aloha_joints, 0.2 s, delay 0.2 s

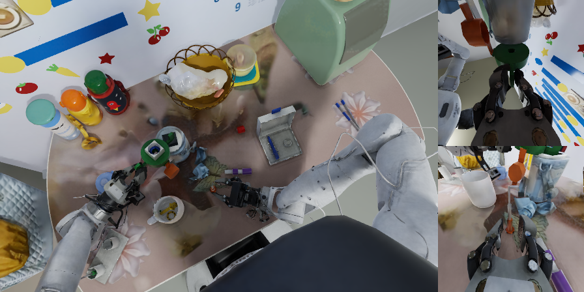R joints -35 -41 -35 -104 -24 35 -45, 293 -58 47, 71 68 -19, 69 -72 1, 31. L joints 34 -51 -1 -59 -125 35 -59, 452 98 151, 25 -97 7, 97 25 0, 8. Camera 213 -20 914, 22 -14 -97, -54 -84 0
[0.602, -0.887, -0.013, -1.031, -2.187, 0.612, -1.022, 0.07, -0.608, -0.723, -0.614, -1.817, -0.425, 0.612, -0.779, 0.26]

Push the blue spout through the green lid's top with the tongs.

[0.576, -0.815, -0.031, -1.154, -2.236, 0.613, -0.942, 0.00, -0.604, -0.602, -0.665, -1.901, -0.466, 0.607, -0.814, 0.32]
